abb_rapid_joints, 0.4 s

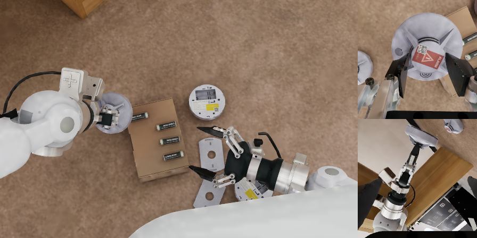R joints -64 46 -16 87 151 -33 -11, 332 -31 227, 49 85 -17, -67 25 -70, 97. L joints -9 -39 77 -101 -106 26 -31, 448 146 195, 27 -23 -93, -40 -91 11, 47. Camera 102 37 1192, 30 -5 -95, -16 -99 0
T_ROB_R: MoveAbsJ [-64.3,45.6,-16.3,87.5,150.8,-33.4,-11.1], vmax, fine, tool0;
T_ROB_R: g_MoveTo 97.3;
T_ROB_L: MoveAbsJ [-9.3,-38.5,77.4,-101.3,-105.6,25.7,-31.0], vmax, fine, tool0;
T_ROB_L: g_MoveTo 46.5;

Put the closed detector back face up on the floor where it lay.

T_ROB_R: MoveAbsJ [-64.4,45.7,-16.2,87.5,135.6,-29.8,-19.2], vmax, fine, tool0;
T_ROB_R: g_MoveTo 98.2;
T_ROB_L: MoveAbsJ [-9.9,-45.1,78.0,-87.5,-108.3,33.3,-27.4], vmax, fine, tool0;
T_ROB_L: g_MoveTo 1.4;
